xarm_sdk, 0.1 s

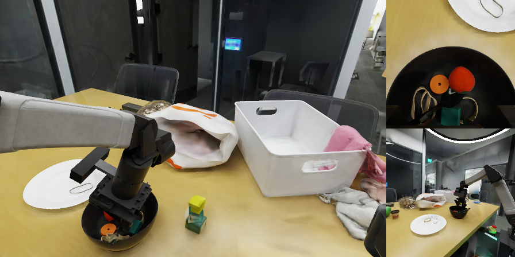R 384 -36 49, 0 43 -90, 99 10 5, 42. Camera 90 -300 483, 83 32 -46, 37 -93 1
arm.set_servo_cartesian([384.2, -36.0, 48.7, 176.7, -25.2, 97.3])
arm.set_gripper_position(478)

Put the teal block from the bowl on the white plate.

arm.set_servo_cartesian([388.8, -38.3, 37.5, 174.5, -24.0, 96.2])
arm.set_gripper_position(475)
